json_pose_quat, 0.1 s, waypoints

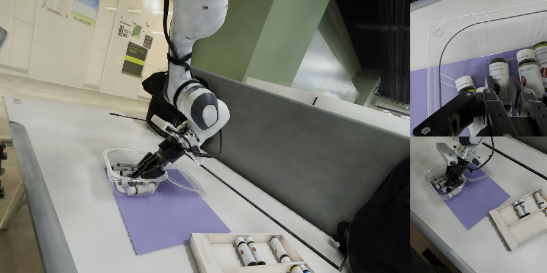R 449 128 22, -63 14 -76, 37 92 -14, 22. Camera 127 -320 345, 76 61 -24, 65 -68 34
{"arm": {"position": [0.449, 0.128, 0.022], "rotation": [0.343, -0.201, -0.918, -0.001], "gripper": 0.022}}

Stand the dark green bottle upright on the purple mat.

{"arm": {"position": [0.446, 0.126, 0.041], "rotation": [0.340, -0.200, -0.919, 0.006], "gripper": 0.000}}
